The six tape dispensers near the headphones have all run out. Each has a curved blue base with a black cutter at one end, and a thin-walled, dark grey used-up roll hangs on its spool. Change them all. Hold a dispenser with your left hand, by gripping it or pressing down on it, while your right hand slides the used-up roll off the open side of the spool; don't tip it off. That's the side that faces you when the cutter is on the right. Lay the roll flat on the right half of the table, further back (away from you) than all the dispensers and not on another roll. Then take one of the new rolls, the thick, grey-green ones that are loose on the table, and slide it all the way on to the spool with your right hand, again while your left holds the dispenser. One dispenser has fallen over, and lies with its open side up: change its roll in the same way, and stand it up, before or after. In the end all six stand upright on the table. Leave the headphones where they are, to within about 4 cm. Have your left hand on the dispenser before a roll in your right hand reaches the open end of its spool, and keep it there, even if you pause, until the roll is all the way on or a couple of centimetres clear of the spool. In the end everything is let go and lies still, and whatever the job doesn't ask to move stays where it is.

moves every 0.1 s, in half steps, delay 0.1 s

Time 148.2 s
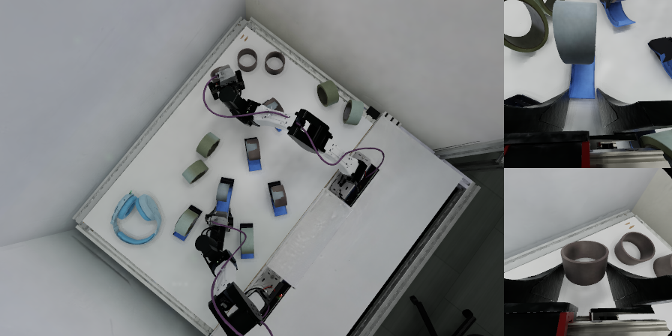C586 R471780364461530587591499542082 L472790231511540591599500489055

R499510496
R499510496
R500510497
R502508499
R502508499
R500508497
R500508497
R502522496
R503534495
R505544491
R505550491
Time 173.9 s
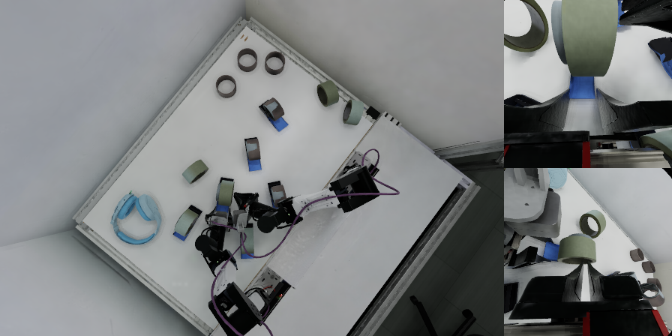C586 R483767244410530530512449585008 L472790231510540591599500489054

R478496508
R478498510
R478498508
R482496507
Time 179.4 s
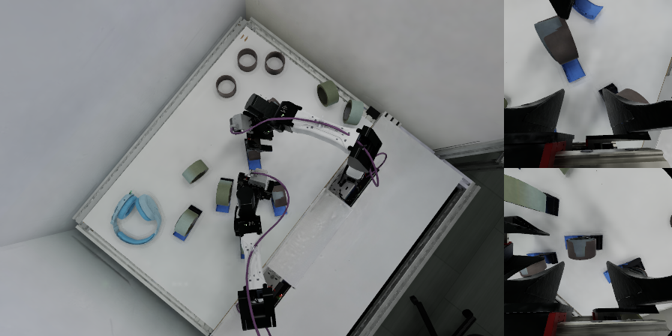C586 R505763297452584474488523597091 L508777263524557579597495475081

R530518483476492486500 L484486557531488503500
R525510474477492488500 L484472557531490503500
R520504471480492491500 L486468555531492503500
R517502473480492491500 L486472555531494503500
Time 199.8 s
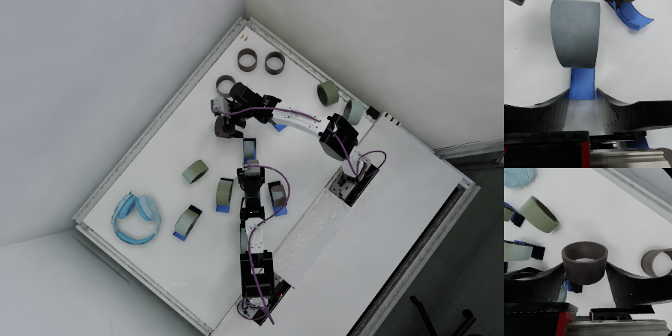C586 R473771310423560478488521597083 L500790274494549587600498508055

R406472533516500536500
R392472536520500540500
R411468531516500536500
R413474529515498534500
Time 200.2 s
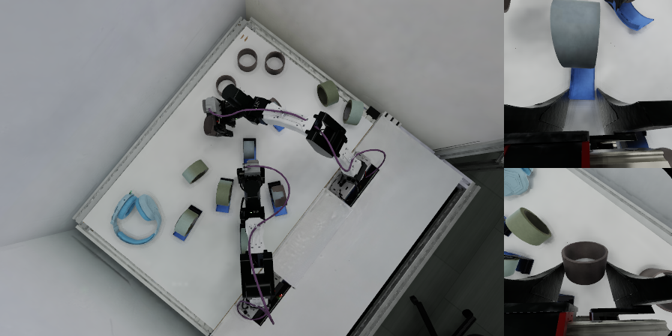C586 R462775312418553479486516598083 L500790274494549587600498508055

R413470532515500534500
R408466536517500537500
R416468530516498533500
R440464521513498526500
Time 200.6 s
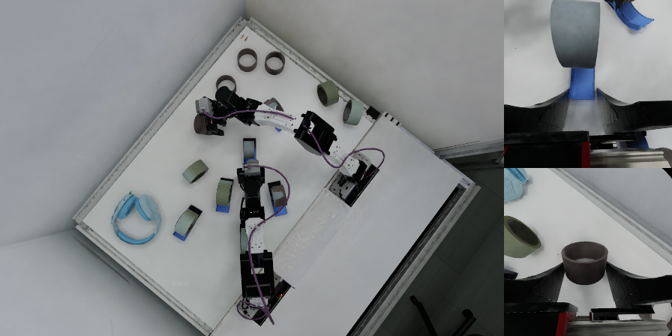C586 R452780315414546480483511598083 L500790274494549587600498508055

R448460522511500527500
R457458520511500527500
R458460521513500528500
R460462520511500527500
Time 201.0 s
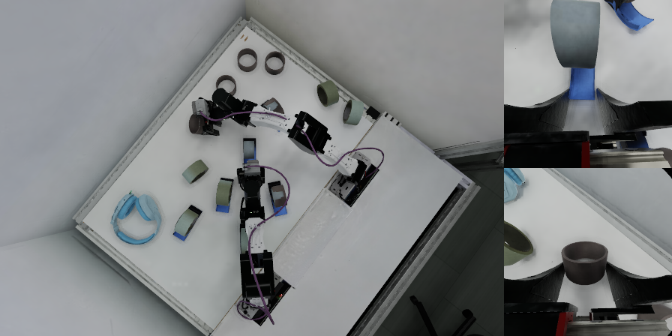C586 R447783316412542480482508598083 L500790274494549587600498508055

R463462517512500524500
R464458516510500522500
R466462515509500521500
R467466516509500521500
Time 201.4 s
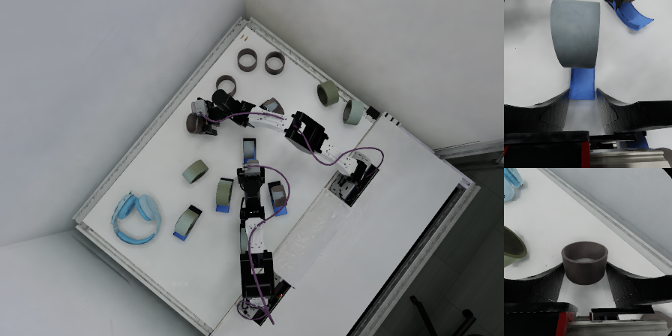C586 R444785317409538481481505598083 L500790274494549587600498508055

R471466515508500519500
R477466513507500515500
R483466511504500512500
R485466510506500511500
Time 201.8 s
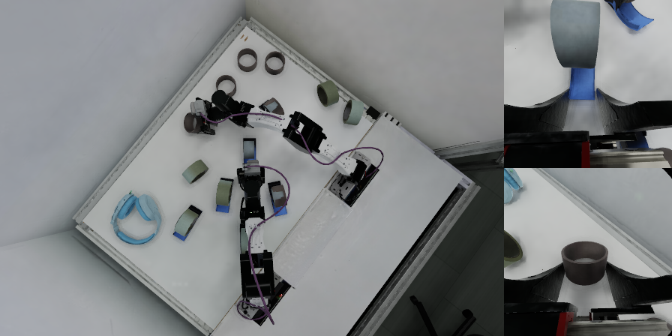C586 R442785317408535481481502598082 L500790274494549587600498508055

R485466510506500511500
R485466510506500511500
R488466510505502509500
R489468509505502509500
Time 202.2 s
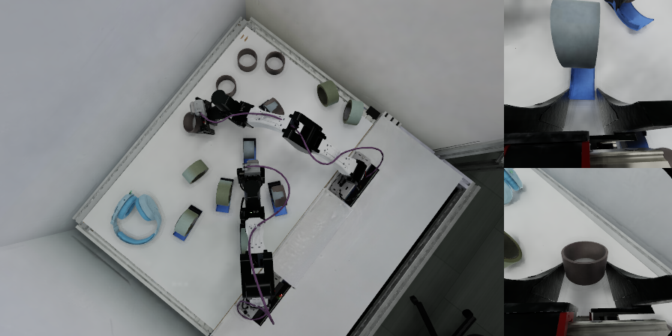C586 R441784318408534481481502598082 L500790274494549587600498508055

R492476506503500507500
R497482505
R498486504
R500490503
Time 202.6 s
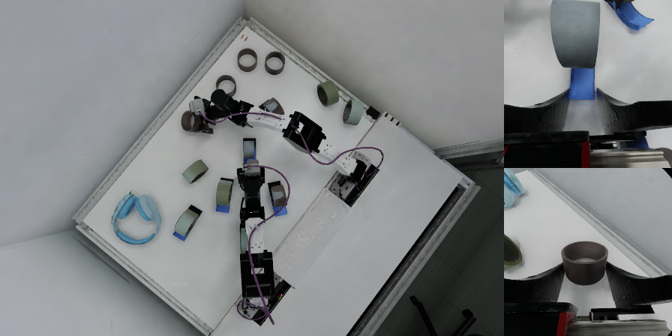C586 R440782318407531482481500598082 L500790274494549587600498508055

R501494502
R501494502
R501494502
R501494502
R500494500
R502494499
R500494497
R502494499
R502494499
R500496500
R502496499
R502494499
R502496499
R502496499
R504508499
R507520499
R510530500
R513536500
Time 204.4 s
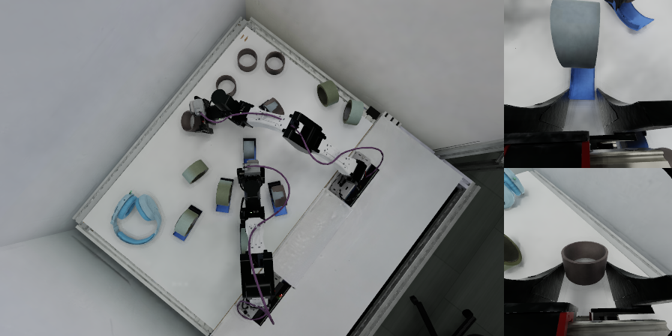C586 R440782318407531482481499598082 L500790274494549587600498508055

R511530501
R513528503
R513528507
R516528507
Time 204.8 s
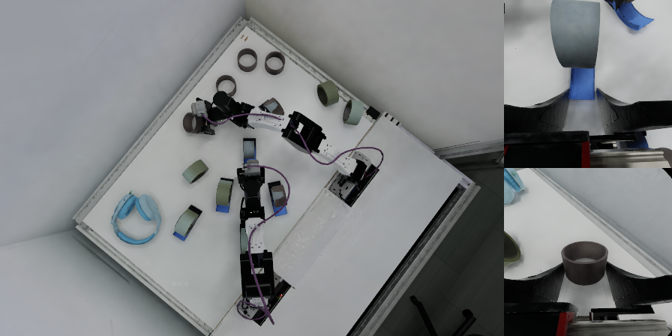C586 R441785317407531481480499598082 L500790274494549587600498508055

R518530509499502498508
R520534509
R522540511498502494500
R522540511497504493500
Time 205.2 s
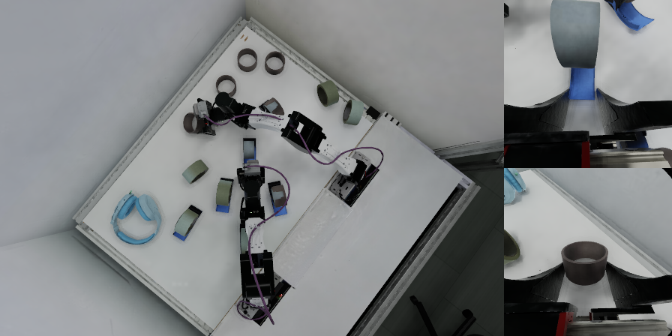C586 R442785317406528481479498598083 L500790274494549587600498508055

R520538509497504493509
R519538511497504490500
R518538509497504490500
R518536509497504490500
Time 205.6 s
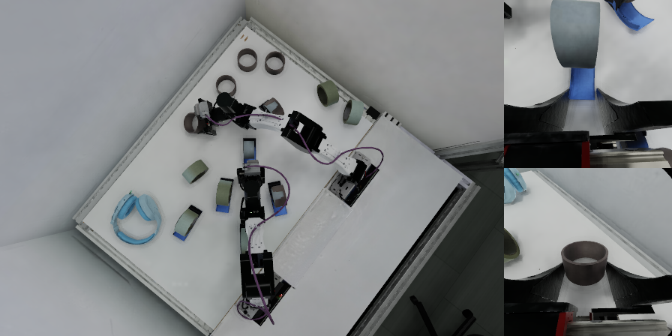C586 R442785317406527481479497598083 L500790274494549587600498508055

R518536509496504488500
R518536509497504490500
R513530507497504490500
R508526504497502493500
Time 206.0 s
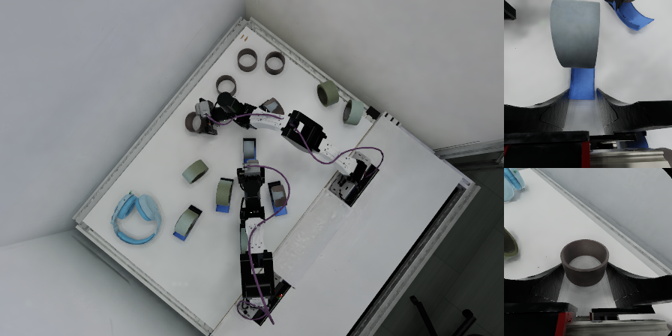C586 R443787318406528481480498598083 L500790274494549587600498508055

R504518502498502494500
R502514499
R499510498
R499506498
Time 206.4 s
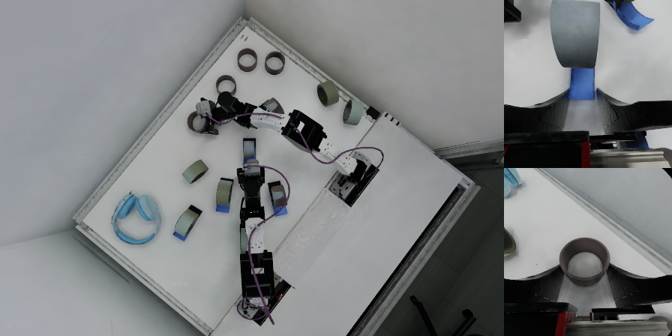C586 R445789319407531482481500598083 L500790274494549587600498508055

R499504498
R497504497
R497504497
R497504497
R497504497
R499504498
R499502498
R499502498
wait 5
R501468502503500503514
R504432502503500507509
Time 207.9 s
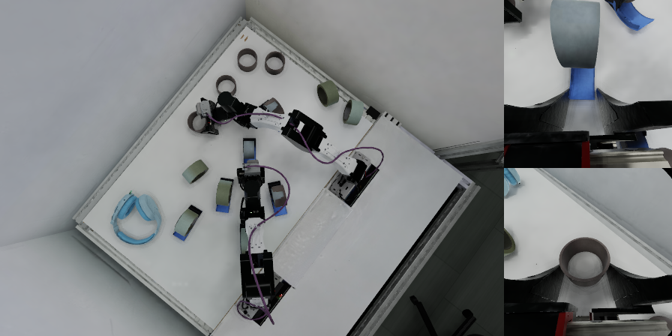C586 R445789319407531482481500598084 L500790274494549587600498508055

R505398503503500510507
R504360505506498513500
R498356507505498516500
R506342498507494515500
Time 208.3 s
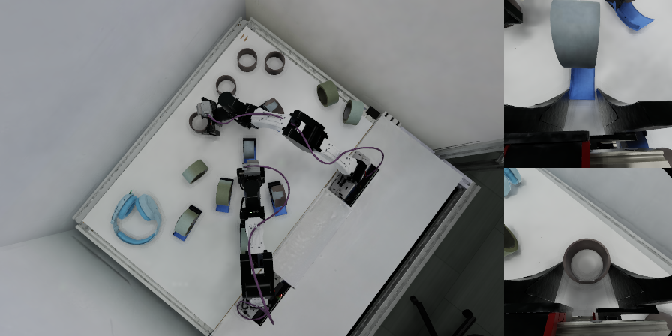C586 R446786318407531482481500598091 L500790274494549587600498508055

R517346486505488509500
R522370457503480503500
R520388430503474503500
R516406412503470503500
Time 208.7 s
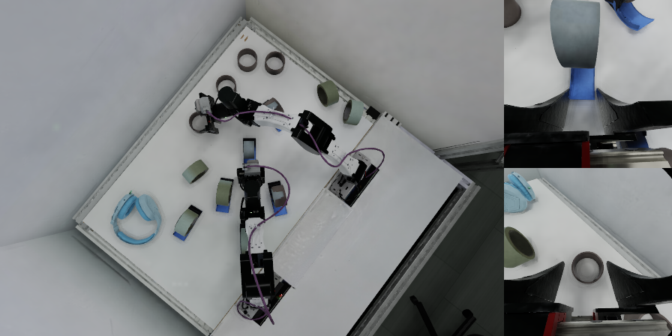C586 R446771317406529480478497598091 L500790274494549587600498508055

R515424398501466502500
R511430386500464500500
R512426387500464500500
R513418392501466502500
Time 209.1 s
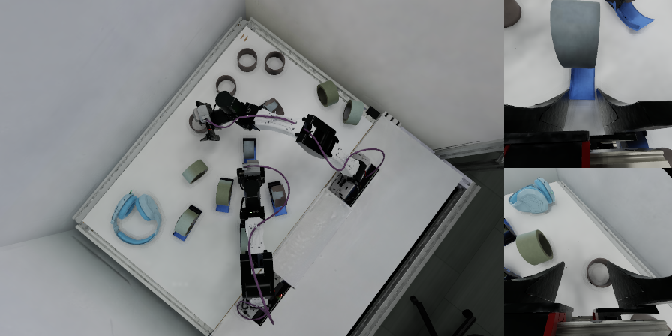C586 R447766305410530468466497594091 L500790274494549587600498508055

R512410395501466504500
R509406397502466506500
R508400396502466509495
R507394397502466509495
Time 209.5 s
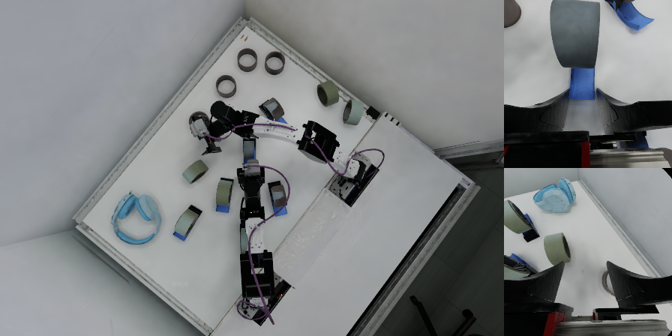C586 R447764290416533456453499588091 L500790274494549587600498508055

R509392403502468509495
R509398428502476512500
R509424444501480507500
R507446458501482504500
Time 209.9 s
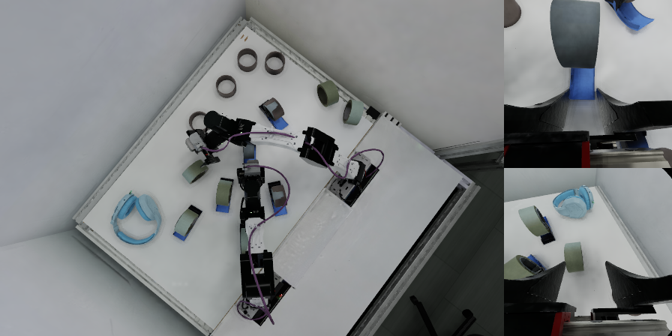C586 R447760278422533447443499582086 L500790274494549587600498508055

R505460462500484503500
R502468468500484503500
R502482465497486500500
R504490466499486498500
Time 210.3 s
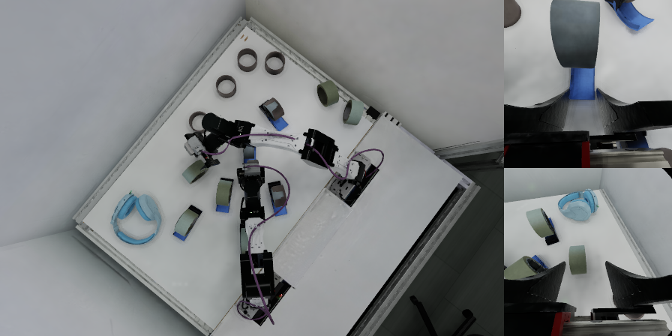C586 R446757275424533444440497580086 L500790274494549587600498508055

R503494469497488497500
R503496472497488497500
R501494473496488498500
R501492473497488500500
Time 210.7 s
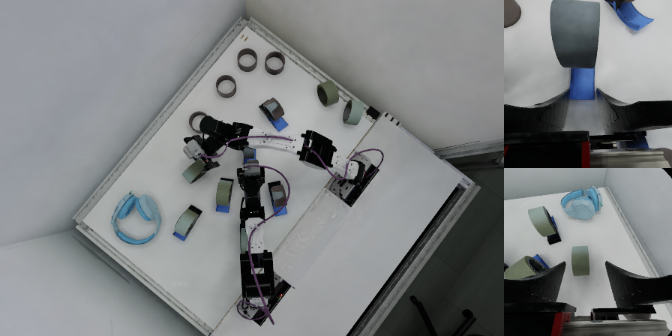C586 R446759272426535442438498578086 L500790274494549587600498508055

R502486477497488500500
R504480479496490501500
R503476482497490503500
R505474483497492503500
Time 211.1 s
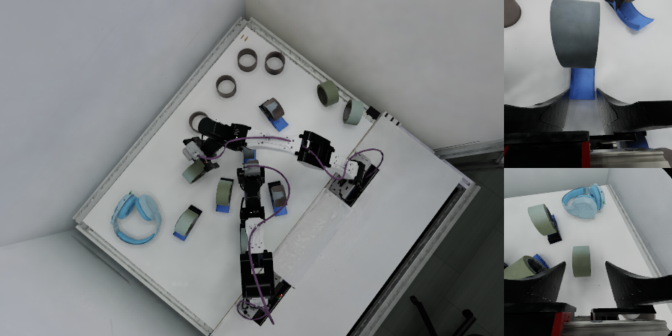C586 R446761271427536441437499577086 L500790274494549587600498508055

R505476483497492503500
R505476483497492503500
R504476486497492503500
R502478490498494501500
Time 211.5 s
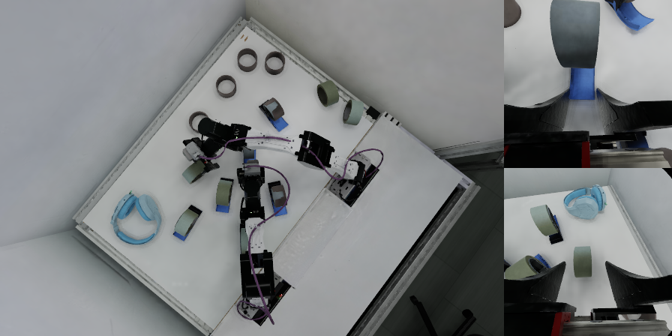C586 R446761270428535440435500576086 L500790274494549587600498508055

R502484496
R502492499
hold
hold
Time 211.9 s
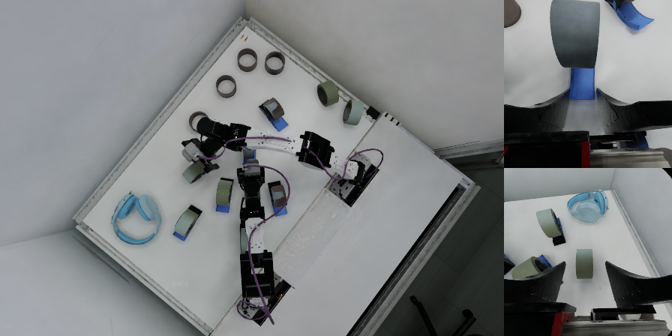C586 R446758269430534438434500575086 L500790274494549587600498508055

hold
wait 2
R488516492
R476534480
R466550471
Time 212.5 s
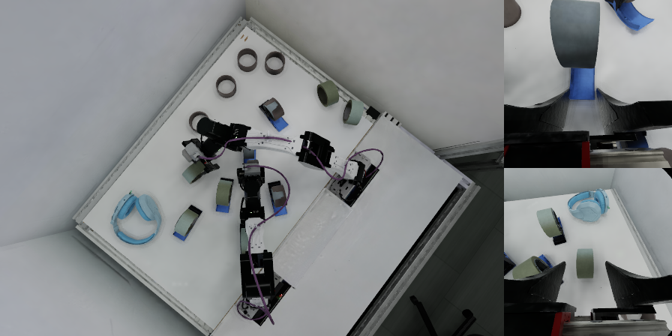C586 R446758269430534437433500574086 L500790274494549587600498508055

R455566467
R453572471498506501500
R453568477498508501500
R462540492500510503500
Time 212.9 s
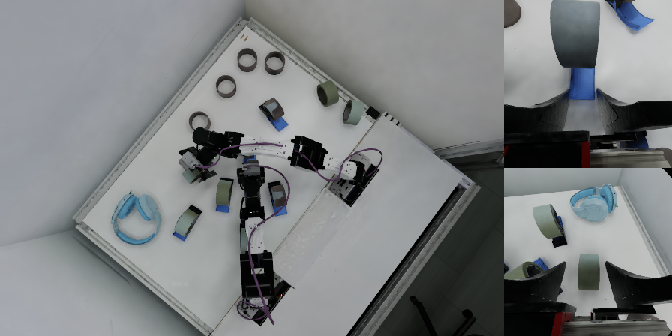C586 R442768262432535435431501572086 L500790274494549587600498508055

R468516502501510504500
R479500509499510506500
R482494512501508507500
R484500513501508504500
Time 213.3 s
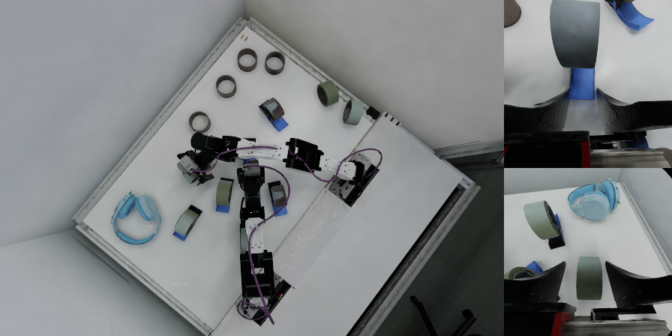C586 R440771260432535436432501573086 L500790274494549587600498508055

R489502512500508503500
R490504510500506500486
R493506508500504500486
R497508505500502500490
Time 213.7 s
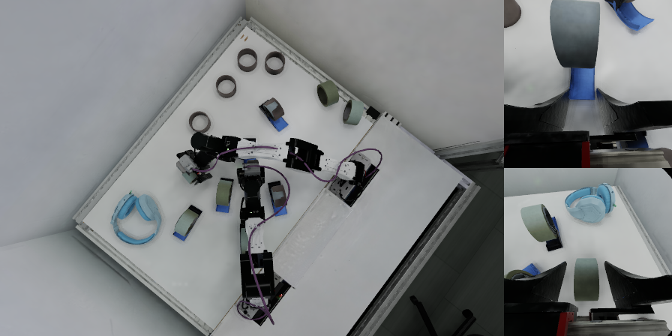C586 R438770261430534437433499575077 L500790274494549587600498508055

R500508503
R500504500
hold
R502504499500500497460
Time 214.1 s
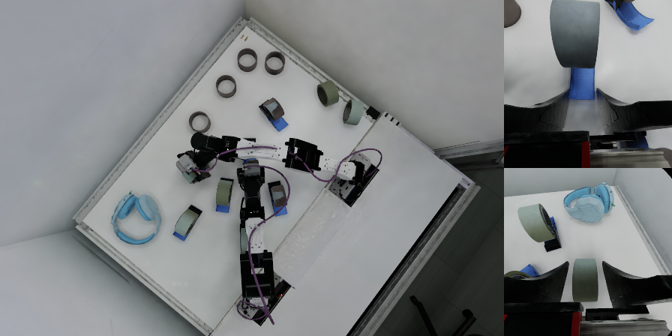C586 R438771261429533438434499575072 L500790274494549587600498508055

R503504500500500497460
R503504500500500497469
R503504500499500498483
R502504499499500498483
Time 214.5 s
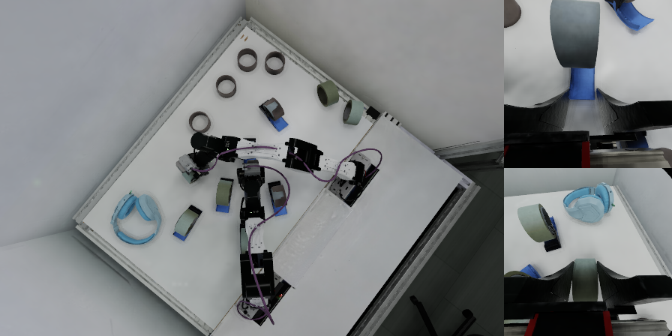C586 R438771261429533438434499575048 L500790274494549587600498508055

R503504497499500498483
R503504497
R503504500
R503472500500500503490
R504438499499500506490
R506408498499498508490
R506376498499500511490
R511366501498512504490
R512356506498524501490
R523358515497536500490
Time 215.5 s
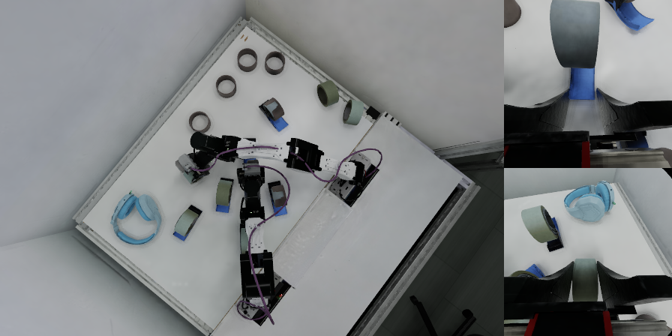C586 R439768261429536439436503577048 L500790274494549587600498508055

R534374526497546497490
R549402532497550493490
R551420541495554491490
R550428552495556491490
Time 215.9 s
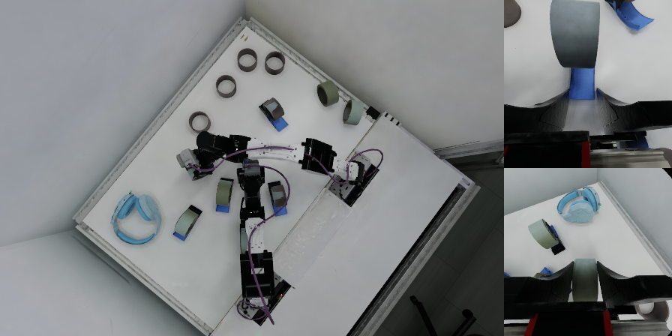C586 R444757265421540454453508588048 L500790274494549587600498508055

R548426559497558493490
R544420567495558494490
R542416571495558494490
R540416575494558492490
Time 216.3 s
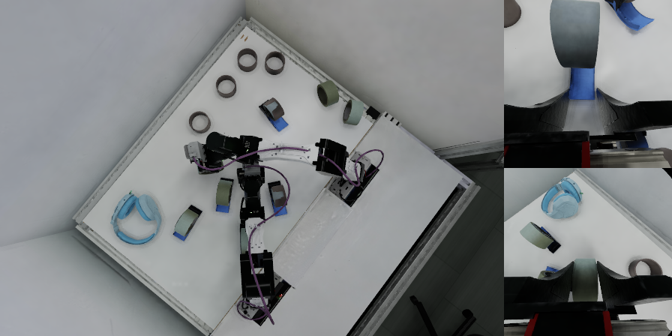C586 R452754272416548474478513597048 L500790274494549587600498508055

R543420581494558489490
R550422591493558488490
R553414594494558489490
R561404592497556493490
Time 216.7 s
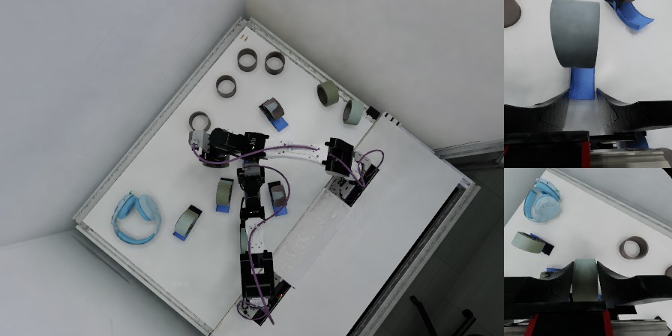C586 R457752281418557493504517598048 L500790274494549587600498508055

R568396587498554494490
R560402567499544498490
R566408565500542497490
R573416565500540497490
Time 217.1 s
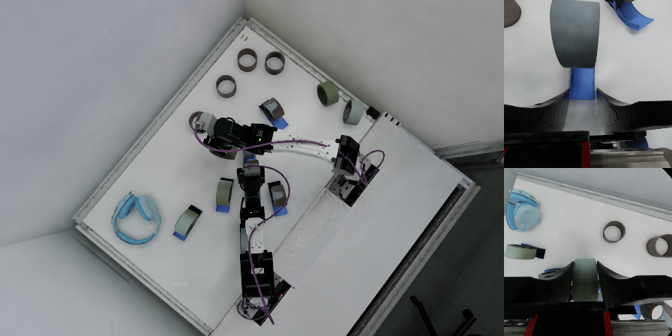C586 R465746293424564511528518594048 L500790274494549587600498508055

R575422560502538496490
R582422563502540496490
R587420563503542497490
R584424556503540497490
